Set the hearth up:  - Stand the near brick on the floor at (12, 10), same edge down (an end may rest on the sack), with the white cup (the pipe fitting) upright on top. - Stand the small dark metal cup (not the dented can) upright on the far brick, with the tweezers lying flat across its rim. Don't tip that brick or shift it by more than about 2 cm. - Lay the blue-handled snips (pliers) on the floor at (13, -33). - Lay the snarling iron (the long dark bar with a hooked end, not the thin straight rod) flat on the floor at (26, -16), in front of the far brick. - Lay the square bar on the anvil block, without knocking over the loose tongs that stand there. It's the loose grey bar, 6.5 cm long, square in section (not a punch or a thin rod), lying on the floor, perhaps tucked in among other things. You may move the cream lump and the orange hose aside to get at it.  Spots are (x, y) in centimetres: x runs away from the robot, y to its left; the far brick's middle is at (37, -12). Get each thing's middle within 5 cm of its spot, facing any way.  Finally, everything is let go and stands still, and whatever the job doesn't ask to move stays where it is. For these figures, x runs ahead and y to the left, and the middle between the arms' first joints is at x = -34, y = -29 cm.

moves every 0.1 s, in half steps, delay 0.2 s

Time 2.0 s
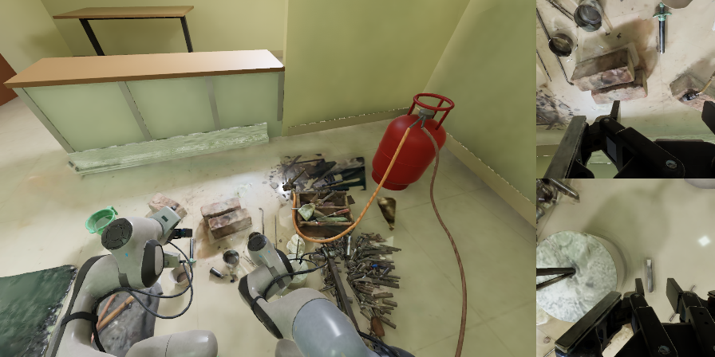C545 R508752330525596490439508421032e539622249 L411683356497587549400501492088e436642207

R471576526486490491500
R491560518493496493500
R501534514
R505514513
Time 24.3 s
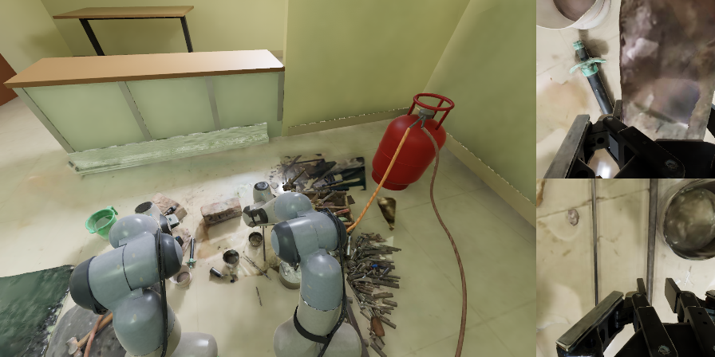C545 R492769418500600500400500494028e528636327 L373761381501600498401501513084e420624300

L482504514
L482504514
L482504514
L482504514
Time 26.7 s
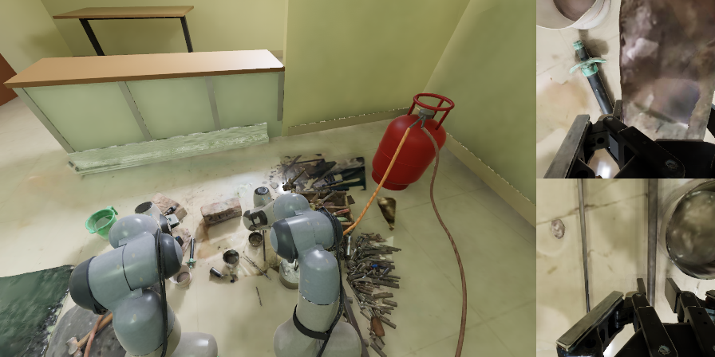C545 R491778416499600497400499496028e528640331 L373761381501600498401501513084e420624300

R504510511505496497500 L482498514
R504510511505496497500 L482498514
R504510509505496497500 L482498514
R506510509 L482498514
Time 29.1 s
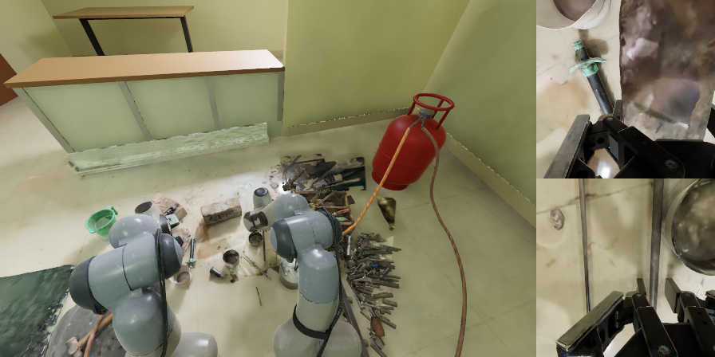C545 R491779417500600500400500495027e527641332 L373761381501600498401501513084e420624300

R503502495498500500491 L482498514
R503500495498500500491 L482498514
R503500495498500500491 L482498514
R503500495 L482498514
R503500495 L482498514
R503500495 L482498514
R503500495 L482498514
R516480497 L493498504502502502490
R528460497 L501496496500500500490
R524424497498510500491 L501496496
R516388497498518500491 L501496496
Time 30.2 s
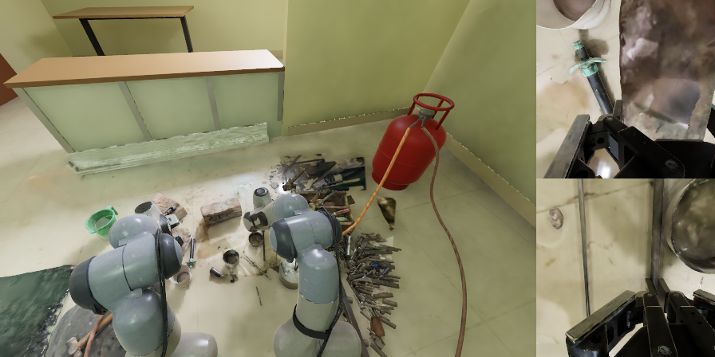C545 R492779418500600501400500495009e528640331 L373761381501600499401501513084e420624300

R476350494498534500491 L501496496500500500514
R439326490500546502491 L501496496500500500505
R389346485500556502491 L501476496500500500505
R353378480499562504491 L501454496
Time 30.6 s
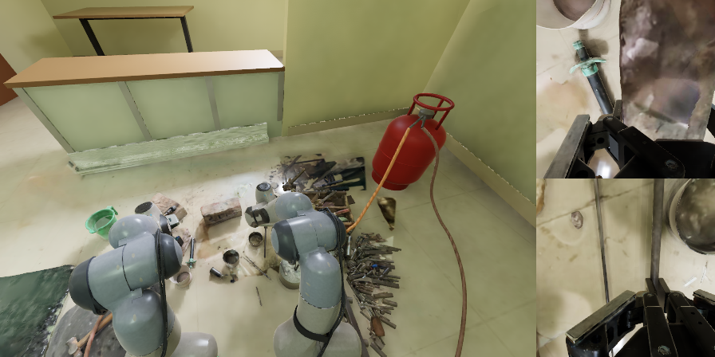C545 R494767419501600500400501509009e527637327 L373761381501600499401501513084e420624300

R331428479499562504491 L500422492
R323468482497560505491 L501396485
R333508488497558505491 L504376456495486497500
R341538499497558505491 L507368431496470493500
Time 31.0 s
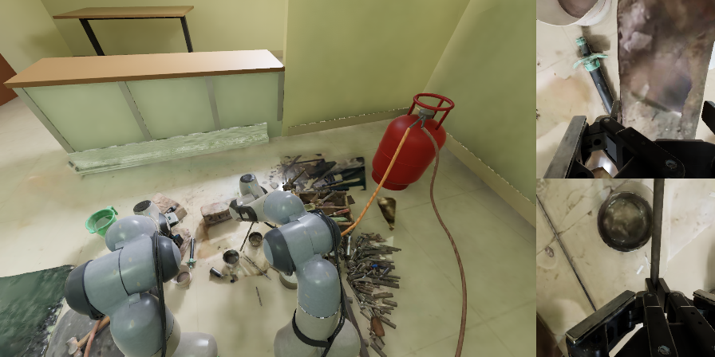C545 R469754416502600502410501543009e519635323 L374752381501600501401501514088e420621292

R365560506497554505491 L515400391498456488478
R382570511496550503491 L523438359497446484478
R411568516499538504491 L530490341499446484460
R431558520499530504491 L535526338499446484463
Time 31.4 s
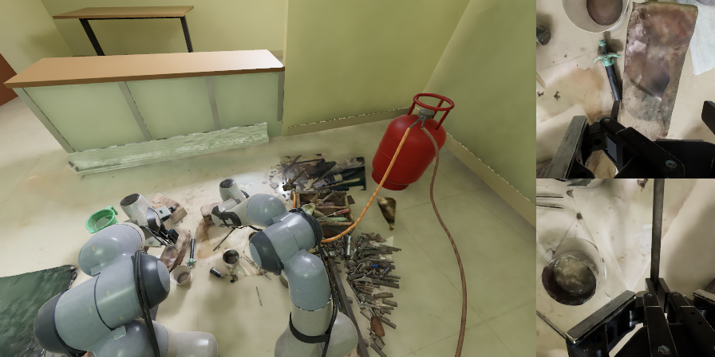C545 R451763413502600500423501564009e511641327 L375738372506600502400506496073e421618278

R453540522501518504491 L534540355499452486470
R469522518501510504491 L530542374500456490482
R477504517503504505491 L524536404499466494500
R478494513503502505491 L518532425499472496500
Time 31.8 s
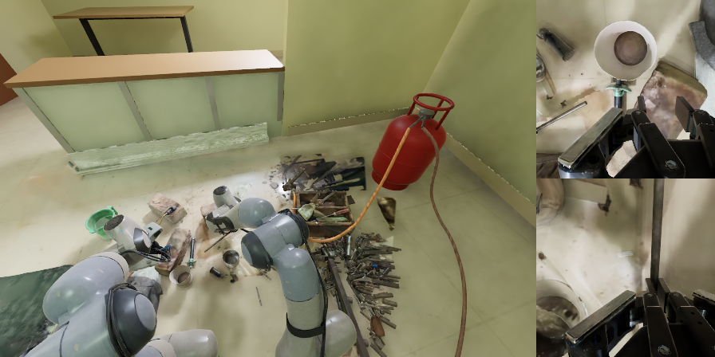C545 R445775414502600499431503572009e505648332 L380743351515599505405516472035e422617260

R480490510 L511528455500482498500
R479492508 L505530475498488500500
R479494508 L500518488498492500500
R479496508 L495510495496494501500
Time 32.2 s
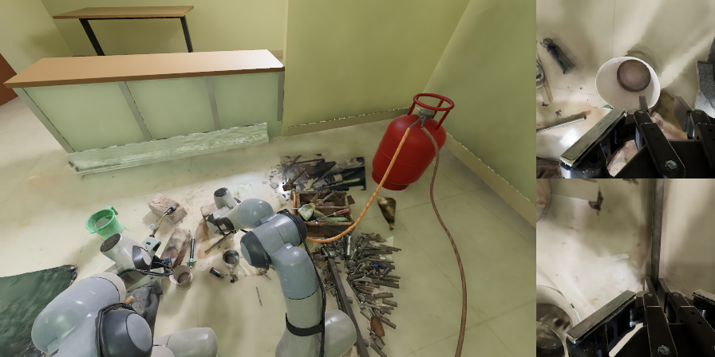C545 R445778415502600499431502573009e504651333 L383749342517598508409518463035e423617253

R479492508 L491502498
R479488508 L492500500
R479488508 L492500500
R479488508 L492500500
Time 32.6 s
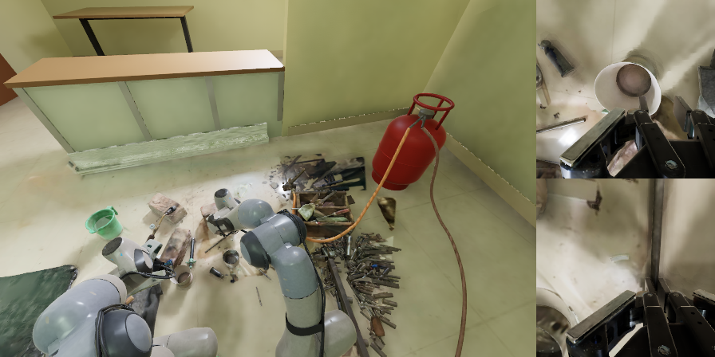C545 R445779415501600499431501573009e504651334 L384750342516598508409518462035e423618253

R483488505 L492500500
R486490503 L492500500
R492490502 L492500500
R496492501 L492500500
R498492500 L492500502
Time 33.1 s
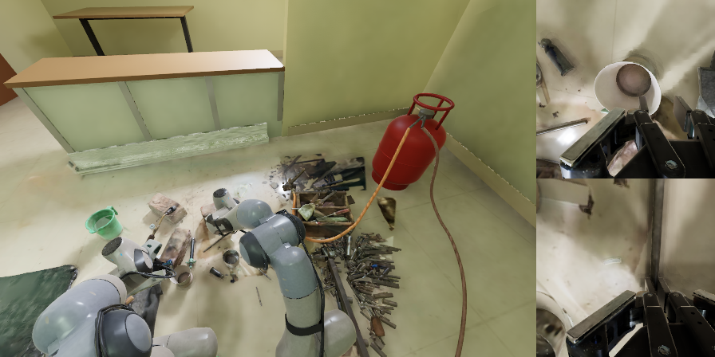C545 R443778416501600501431500573009e503652334 L384750342517598508410518460035e423618253

R498492500 L492498502
R498492498 L494498501
R498494498 L494500501
R497494496 L496500501
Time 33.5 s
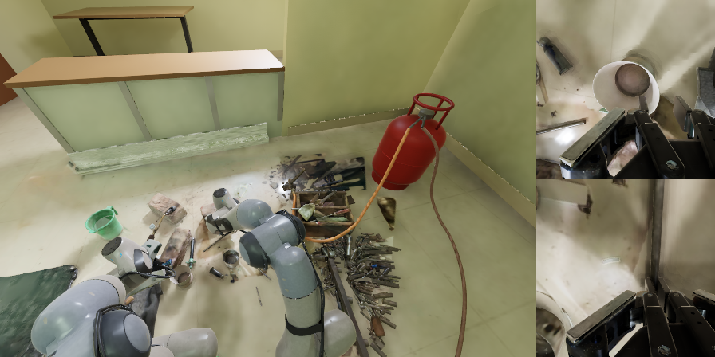C545 R443778416501600501431500573009e503652334 L383750342516598508410518460035e423618253

R497494496 L496500501
R497494496 L496500501
R497494496 L496500501
R497494496 L496500501
R499494496 L496500499
R500494498
R502496498
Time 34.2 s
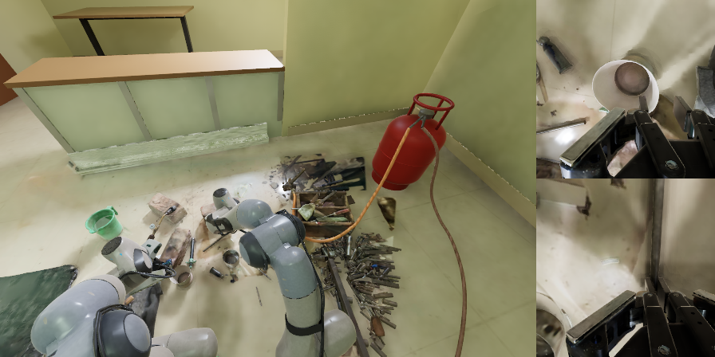C545 R442778416500600500432500573009e503652334 L383750342516598508410518460035e423618253

R502496498
R502496498
R502496498
R502496498
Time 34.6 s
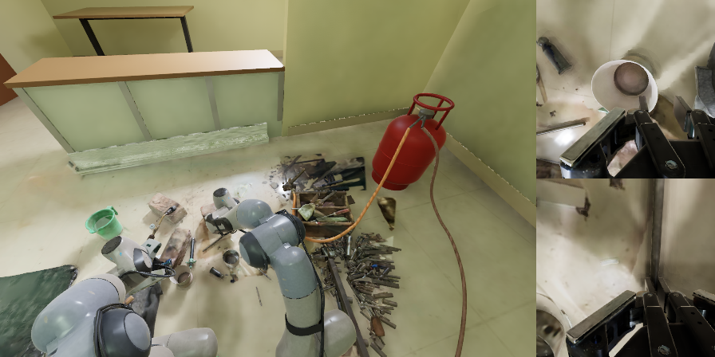C545 R442778416500600500432500573009e503652334 L383750342516598507410517460035e422617254

R502496498
R502496498
R502496498
R504496497
R504496497 L504512499
R504496497 L508522498
R504496497 L510538500
R504496497 L513548502
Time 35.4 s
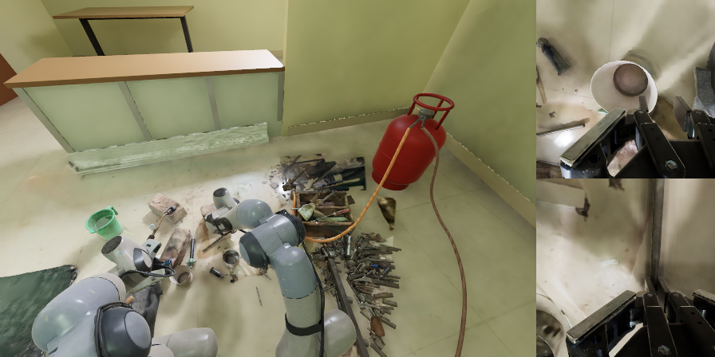C545 R442778416500600500432500574009e503652334 L383751341516599505410517460035e422617256

R504496497 L513548504
R504496497 L515548503
R504498497 L515540505506498499500
R504498497 L515534505508498498500
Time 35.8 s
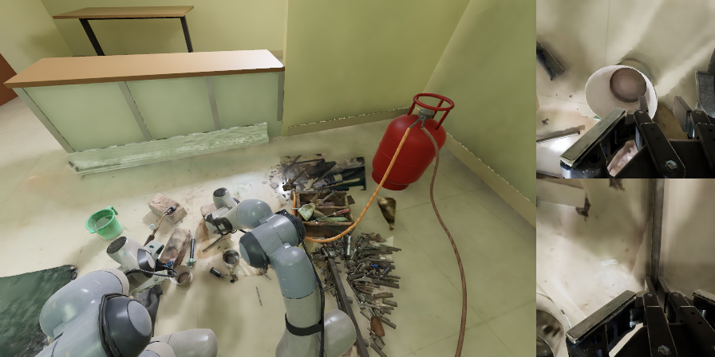C545 R442778416500600500432499573009e503652334 L383756341515599503410515460035e421617260

R503500495 L515530505509500496500
R503500495 L515528503509500496500
R503500495 L513528502509500496500
R503500495 L513528502508500498500
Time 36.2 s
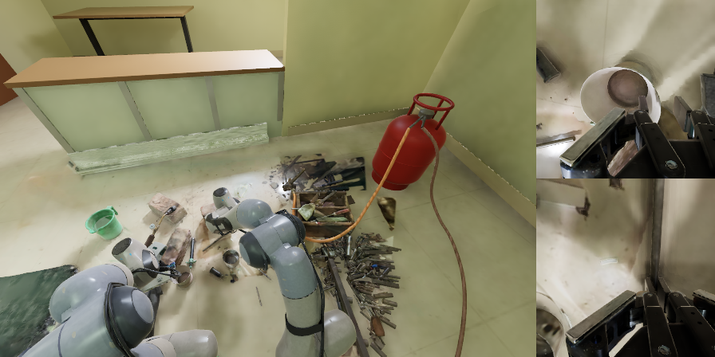C545 R442777416500600500432499573009e503652333 L384760342515599503410515459035e420617265

R503500495 L511524502508500498500
R503500495 L510518500508500498500
R504500497 L510512500508502498500
L508508500508502498500
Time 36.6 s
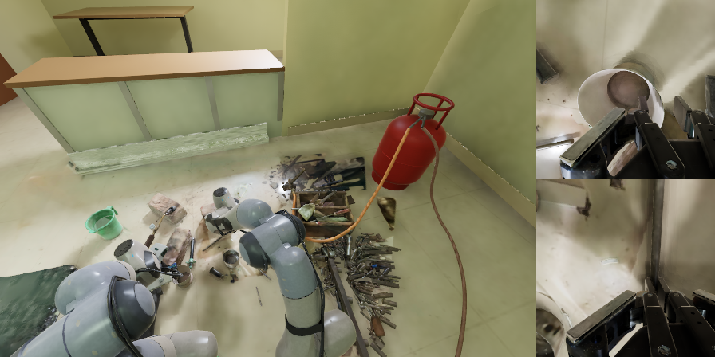C545 R442777416500600500432500573009e503652333 L384762342515599503410515459035e419617267

L508506500510500498500
L508506500510500498500
L510506500509500496500
L510506500507500496500
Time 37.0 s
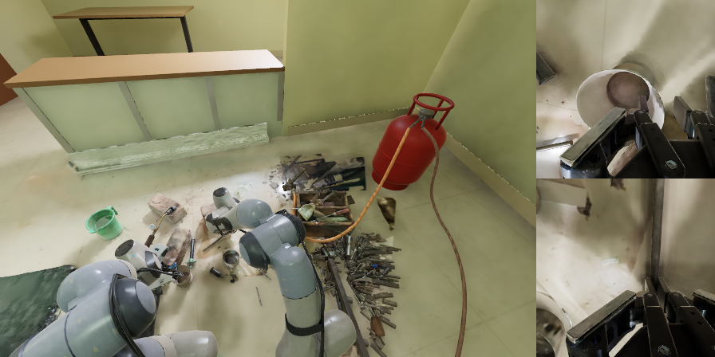C545 R442777416500600500432500573009e503651333 L384763342515599503410515459035e419617268

L510506500507500496500
L510506500508500498500
L510506500508502498500
L510506500507500496500
L510506500508500498500
L510506500508500498500
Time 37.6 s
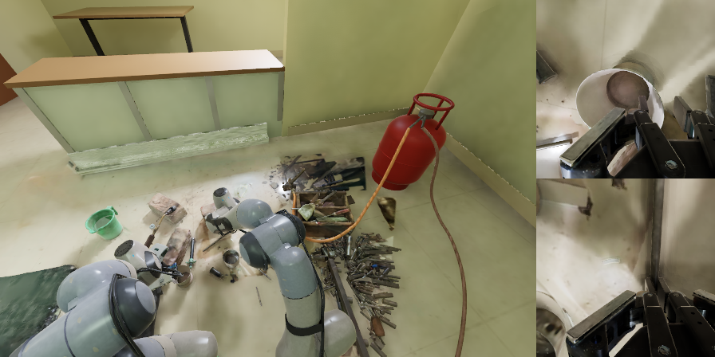C545 R443777416500600500432500573009e503651333 L384763342515599503410515459035e419617268

L510506500508500498500
L510506500508500498500
R498500500500500500521 L510506500508500498464
R498500500500500500521 L510506498507502496464
R498500500500500500521 L508504498505502497465
R498502500500500500509 L506500499504500499479
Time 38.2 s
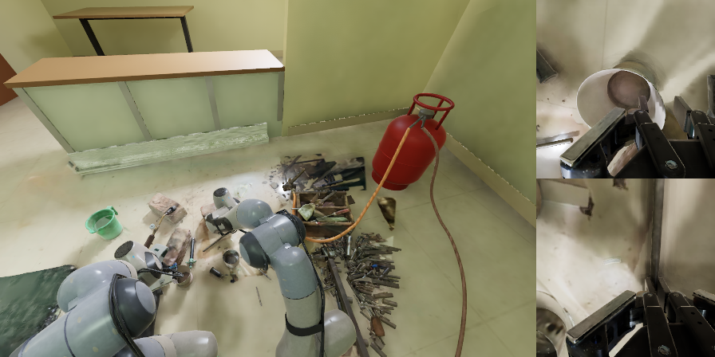C545 R443777416500600500432500573026e504651333 L385763342515599506410517460015e419617268

R500506498 L504498497502500500491
R500508498 L504500497500500500491
R500508498 L504500497500500500492
R500506498 L504500497
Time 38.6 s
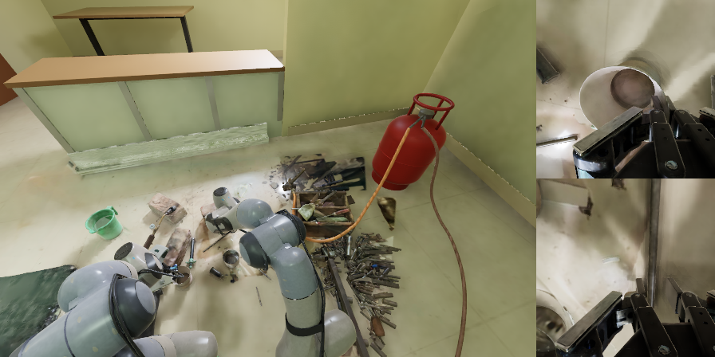C545 R443776416500600500432500573030e504650333 L385763342516599507410517460008e419617267

R500506498 L504500497
R500506498 L504500497
R500506498 L503500495
R500484498 L516478497
R497460496 L528454498
R476434484500494500500 L536414497
R458416472502488502500 L539380490
R423414450505478503500 L531338490
R397420433507470503500 L522308487506496501493
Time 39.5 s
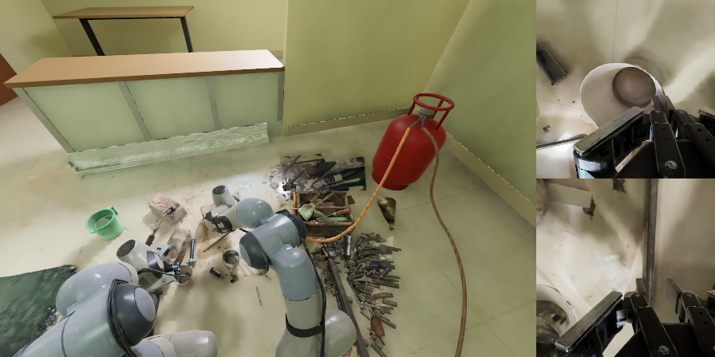C545 R439768415499600501429499571030e503647329 L391756343517598504409517461007e422618257

R384428421507466503512 L482302473505496503493
R382432419509464502512 L447306460505496505493
R385432425511462502530 L397346443501496506493
R390430430510462500519 L362384434499494506493
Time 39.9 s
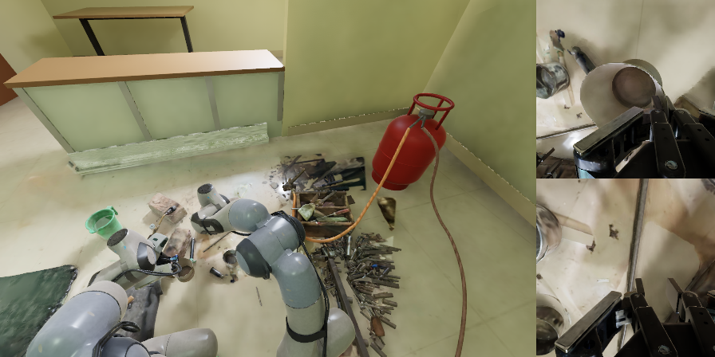C545 R423757404496600503420495560042e501642324 L392734342519598507410520462007e427620241

R391428434512462500537 L350422432497498507493
R390428440514462499523 L348444434495500505493
R383446444515462501526 L364456441493500504493
R377466445515462501512 L375460447491500504493
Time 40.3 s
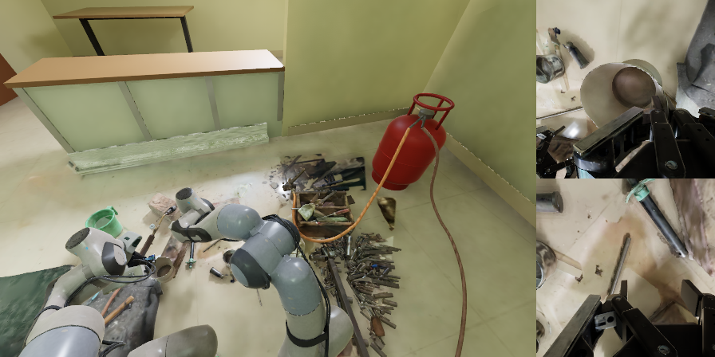C545 R405746391492600506410491543076e498639317 L374721333517598511410520461007e430623233

R382496452514464499507 L409470463491500504493
R388516461512468500500 L438478476489502504493
R402534479510474500500 L462484483489502504493
R413542493510480500500 L473484485489502504493
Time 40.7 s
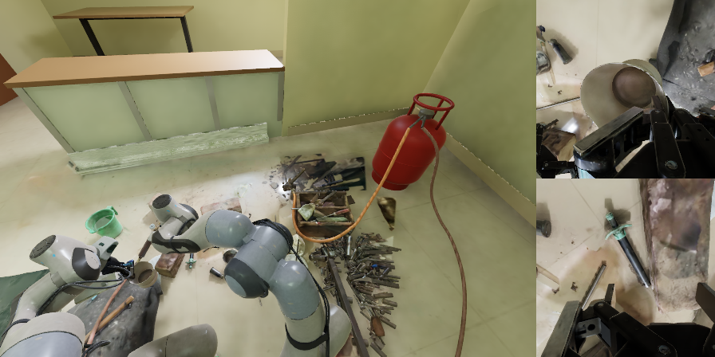C545 R387740377489599509403487523088e493640313 L362718329518598511411521460007e429623235

R438548514508488500500 L475482485491502504493
R454550525506492501500 L475480485491502504493
R468540533507496503500 L476480484491502504493
R474526534507498503500 L476480484491502504493
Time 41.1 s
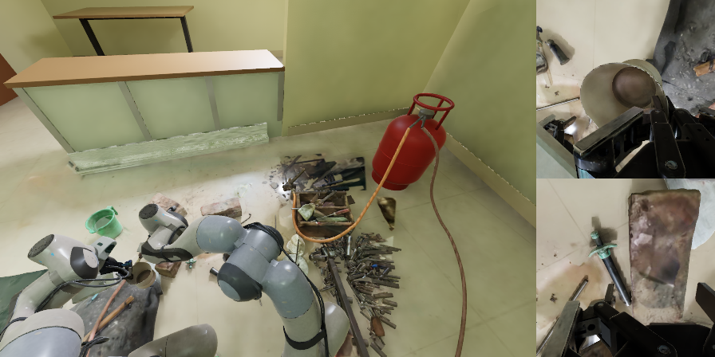C545 R381745373490599509402488517088e489643314 L362718329518598511410520460007e428622236

R476516533509498502500 L477482486491502504493
R478510531509498502500 L475480487493500504493
R479508529507500503500 L475480487493500504493
R479510529507500503500 L475480487493500504493
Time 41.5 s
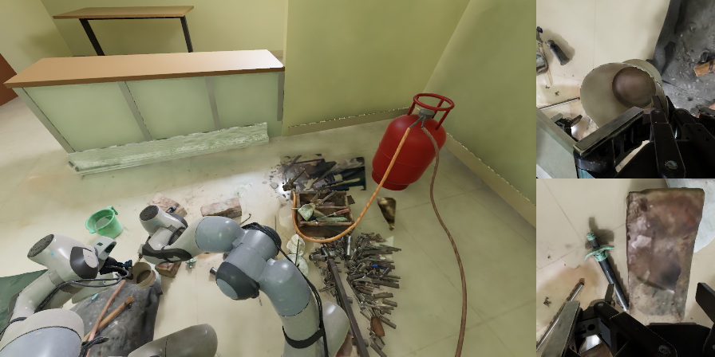C545 R380747374489599509402488516088e487645315 L362718329518598510410521460007e428622236

R481512526507500503500 L475482487493500504493
R481512526507500503500 L477482486493500504493
R481512526507500503500 L477484486493500504493
R481512526507500503500 L481488487493502504493
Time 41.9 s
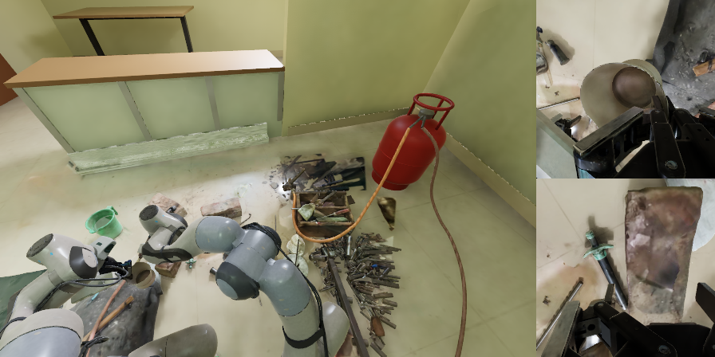C545 R380747374489599509402488516088e487645315 L361717328518598510410520460007e428622236

R481512526507500503500 L483490487493502504493
R482512524 L483490487493502504493
R487510517 L484490489493500504493
R492506510 L484490489493500504493
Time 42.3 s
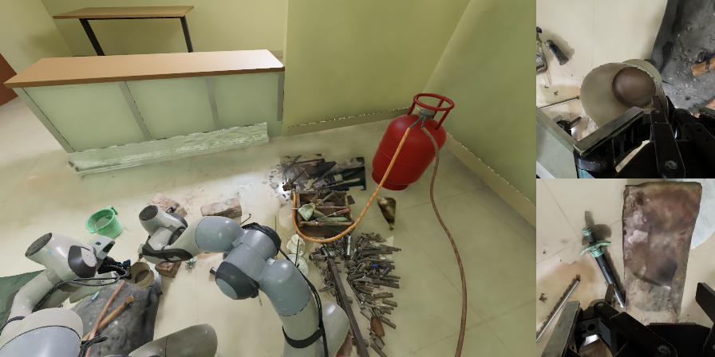C545 R378748377488599512402487514088e487646315 L361717328517598510410520460007e428622236

R495502505 L484488489495500503493
R496498503 L484488489495500503493
R498496502 L484488489495500503493
L484488489495500503493
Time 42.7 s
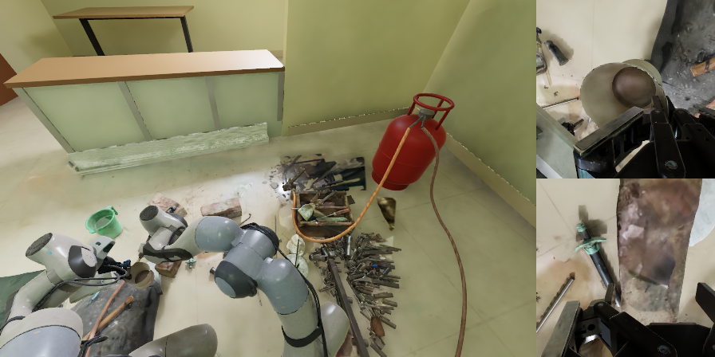C545 R378749377488599512402486514088e486648316 L361717328517598510410520460007e428622236

L484488489495500503493
L486490491495500503493
L491494494
L495498497
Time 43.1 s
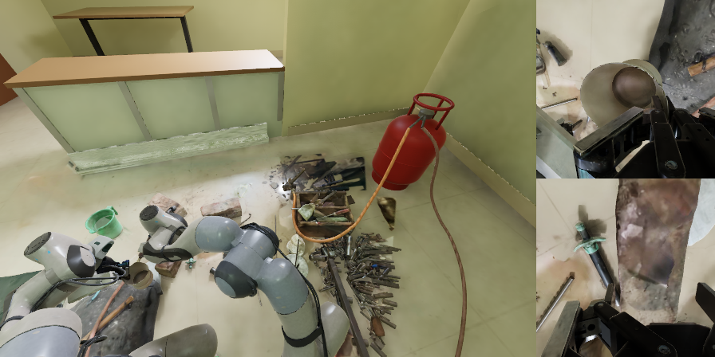C545 R377749378488599512402486515088e486648316 L359716327517598508410519460007e428622237

hold
hold
hold
hold
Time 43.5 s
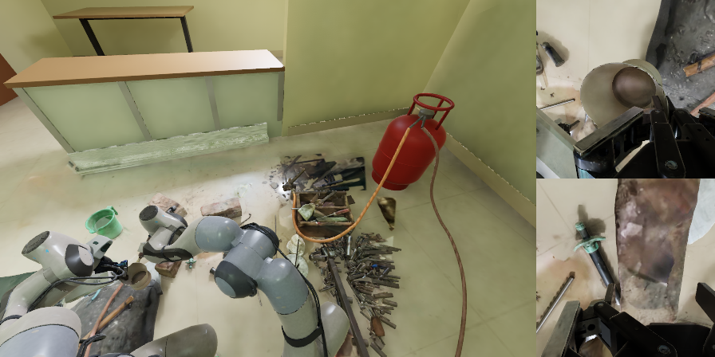C545 R378749378488599513402486516088e486648316 L359716327516598507410518460007e428622237

hold
hold
hold
hold
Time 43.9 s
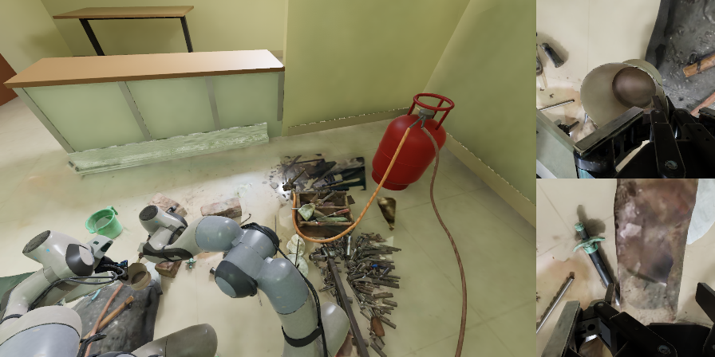C545 R377748378488598512402486516088e486648316 L359716327516598507410517460007e428622237

hold
R500512502499496504500
R499524506500494508500
R499536506500494508500
R501544504499494504500
R502534500
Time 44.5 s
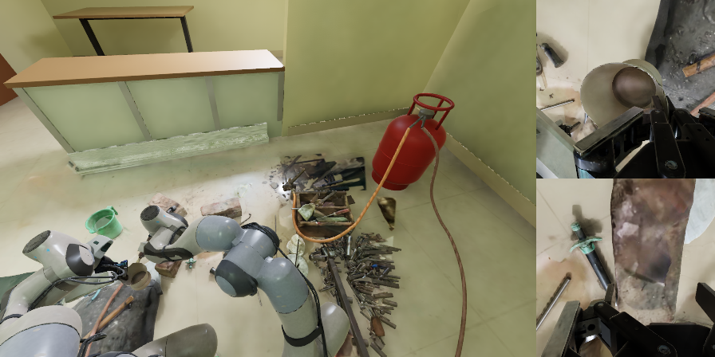C545 R376750379485598512403483516088e486649317 L359716327516598507410517460007e428622237

R500528498
R498522500
R498520500
R498514502
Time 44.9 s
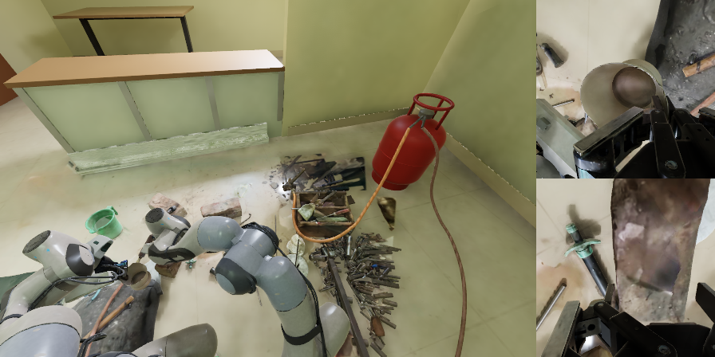C545 R377756379484598511403483516088e485651319 L359716327516598507410517460007e428622237

R498516502
R497516505
R497512505
R497514505
